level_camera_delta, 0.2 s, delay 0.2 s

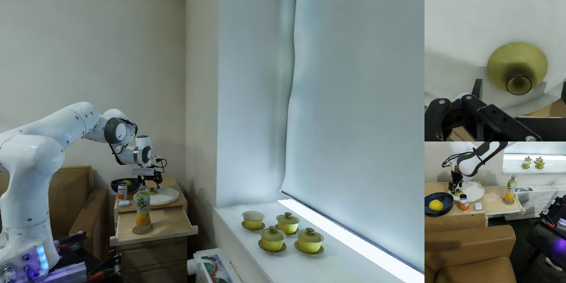R -378 482 1498, 6 97 25, -98 1 20, 85. Camera 558, 0 13 99, 100 1 0

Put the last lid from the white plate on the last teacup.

R503495495500500500499
